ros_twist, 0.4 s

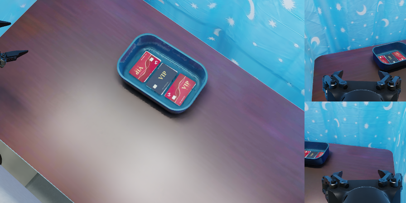R 295 -335 228, 78 22 -59, 27 -96 0, 89. L 299 319 240, 79 -25 -57, -29 -96 2, 89. Camera 166 -211 1092, 24 20 -95, 64 -77 0

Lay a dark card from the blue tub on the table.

right_twist: {linear: {x: 0.000, y: 0.000, z: 0.000}, angular: {x: 0.00, y: 0.00, z: 0.00}}
right_gripper: {position: 0.089}
left_twist: {linear: {x: 0.053, y: -0.067, z: -0.023}, angular: {x: 0.05, y: 0.32, z: 0.11}}
left_gripper: {position: 0.059}
